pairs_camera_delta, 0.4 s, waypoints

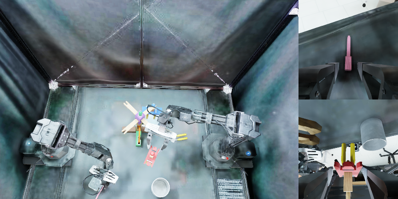R 26 241 992, -29 88 38, 92 37 -14, 43. L -255 467 1100, -28 85 44, -92 -37 14, 31. Camera 1228, 3 -43 -90

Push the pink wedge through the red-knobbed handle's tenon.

R: position x=+0 y=+0 z=+0 rotation rx=+0.1 ry=-0.1 rz=-0.1 grip=-43 | L: position x=-3 y=+10 z=+7 rotation rx=+0.2 ry=+0.2 rz=-0.1 grip=+1
